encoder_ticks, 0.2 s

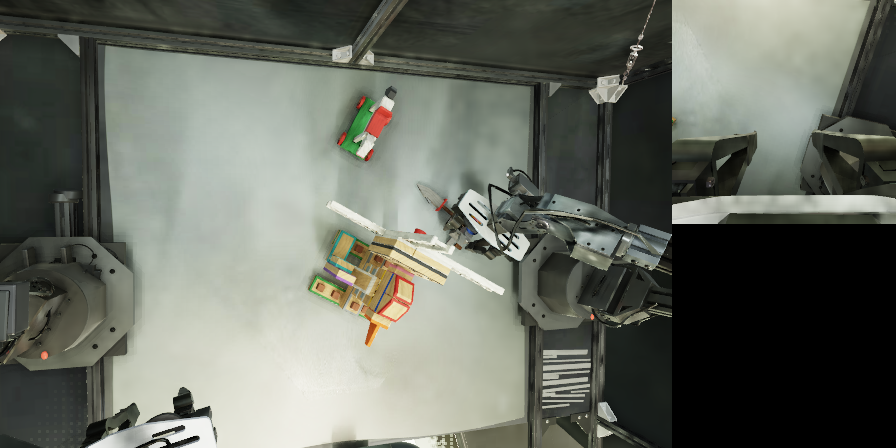R joints -32 1 45 13 50 91, 97 -227 21, -21 2 -98, 64 76 -12, 53. L joints -32 -30 35 -1 85 48, -98 297 198, -5 -1 -100, -23 97 0, 50. Camera 144 198 711, -3 -24 -97, 1 -97 24
1685,2058,2563,2194,2620,3085,53,1689,1706,2443,2039,3015,2592,50

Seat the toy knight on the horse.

1690,2060,2561,2196,2620,3078,54,1689,1706,2443,2039,3015,2592,50
